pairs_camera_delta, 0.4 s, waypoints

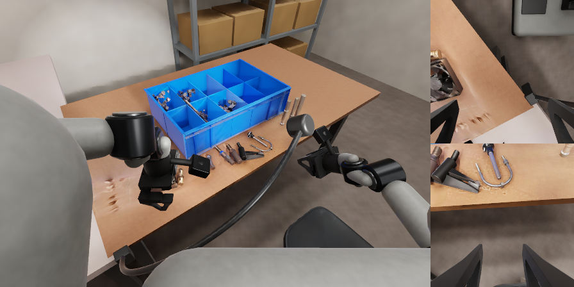R 302 53 714, -40 -3 92, 86 -37 36, 40. L -121 114 516, 0 72 70, 1 70 -72, 89. Base. Camera 634, 1 -70 -72

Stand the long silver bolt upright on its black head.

R: position x=+0 y=+0 z=+0 grip=+1 | L: rotation rx=+0.0 ry=+0.1 rz=+0.0 grip=+1 | base forward=+10 left=-11 turn_left=+2.3
